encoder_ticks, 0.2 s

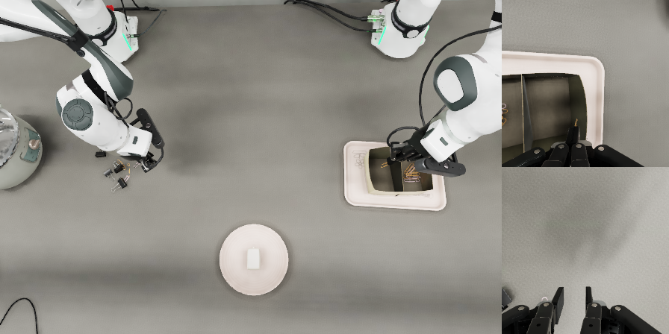R joints -32 26 50 -133 -21 146 -87, 465 -315 76, -8 12 -99, 85 53 -1, 28. L joints -15 7 7 -136 -37 142 23, 500 398 141, 3 -36 -93, -2 -93 36, 2. Camera 835 42 1035, -34 -4 -94, -1 100 -4
1684,2339,2617,531,1812,3705,1058,28,1878,2129,2130,495,1628,3661,2308,2

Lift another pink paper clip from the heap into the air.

1665,2308,2589,490,1750,3734,1009,28,1895,2101,2163,470,1726,3645,2279,0
